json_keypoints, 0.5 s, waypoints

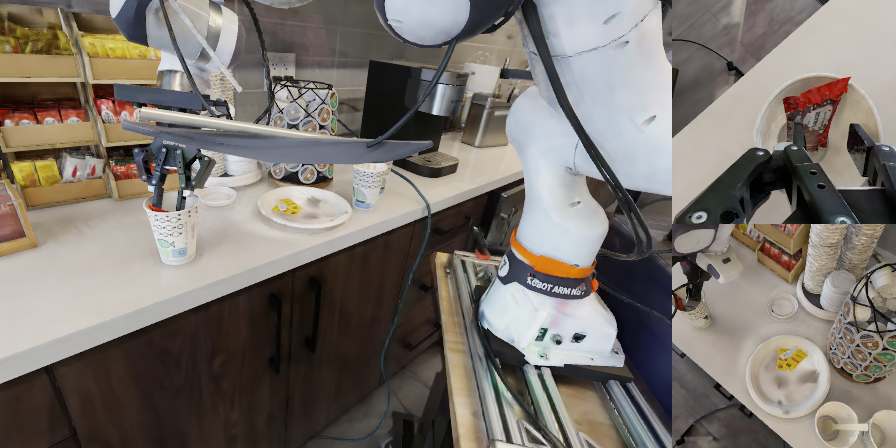R 632 26 107, -5 47 -88, 99 13 2, 38. Camera 267 536 397, 12 -88 -47, -98 -18 9
{"arm": {"points": [637.7, -30.5, 212.8, 603.2, 22.2, 106.6, 660.3, 29.8, 107.6]}}

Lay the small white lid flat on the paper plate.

{"arm": {"points": [664.7, -89.4, 271.5, 627.7, -77.2, 154.6, 678.0, -51.6, 154.9]}}
